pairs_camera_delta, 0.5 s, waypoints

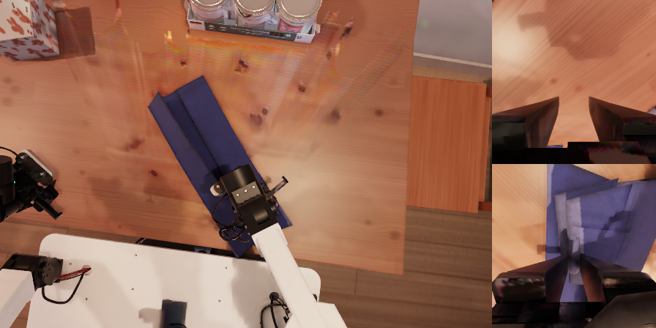R 23 89 904, 4 -1 100, -77 63 4, 12. L -439 30 869, 3 -27 96, -68 -71 -18, 33. Camera 976, 1 -6 -100

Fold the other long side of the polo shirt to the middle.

R: position x=+0 y=-4 z=+20 rotation rx=+3.1 ry=-2.9 rz=-2.4 grip=-12 | L: position x=+0 y=+0 z=+0 rotation rx=+0.0 ry=+0.0 rz=+0.1 grip=+1
